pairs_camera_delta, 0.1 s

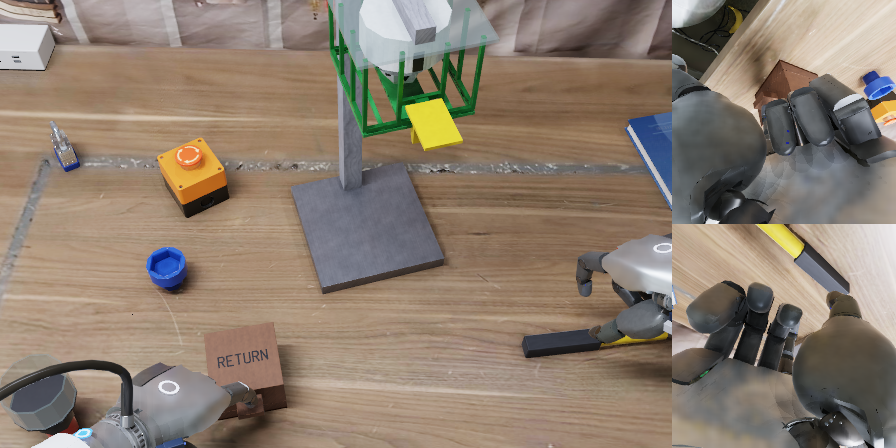R 303 101 917, -14 52 84, 4 85 -52, 40, tips -52 -134 240, -50 -186 240, -11 -127 172, 11 -127 167, 23 -134 139. L -124 249 867, 3 60 80, 16 -79 59, 92, tips -87 113 216, -89 226 215, -32 148 127, -13 150 125, 2 166 111. Camera 892, -2 -61 -80

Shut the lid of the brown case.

R: position x=+0 y=+0 z=+0 rotation rx=+0.0 ry=+0.0 rz=-0.1 grip=+2 thumb thumb_x=+0 thumb_y=+0 thumb_z=+0 index index_x=+0 index_y=+1 index_z=+0 middle middle_x=+0 middle_y=+0 middle_z=+0 ring ring_x=+0 ring_y=+0 ring_z=+0 | L: position x=-1 y=-7 z=-11 rotation rx=-0.2 ry=+0.0 rz=+0.0 grip=+2 thumb thumb_x=+0 thumb_y=+1 thumb_z=+0 middle middle_x=+0 middle_y=+0 middle_z=+0 ring ring_x=+0 ring_y=+0 ring_z=+0
